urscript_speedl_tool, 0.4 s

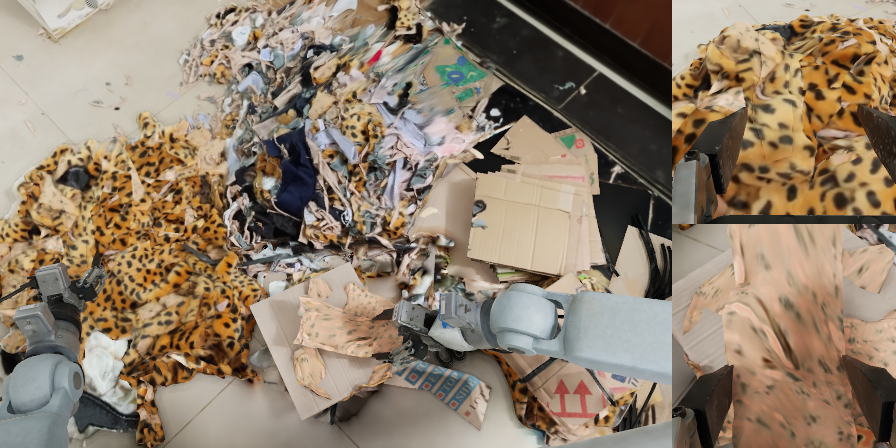R 69 1039 202, -70 71 5, 18 11 98, 70. L -479 1006 343, -19 50 85, 97 -1 22, 72. Camera 1181, 0 93 38, 100 0 0

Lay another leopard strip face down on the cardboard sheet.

speedl(in_tool([-0.046, 0.006, 0.042, -0.01, -0.01, -0.04]), a=5) # right
rq_move(118) # right
speedl(in_tool([-0.028, -0.024, 0.048, -0.01, 0.00, 0.00]), a=5) # left
rq_move(72) # left
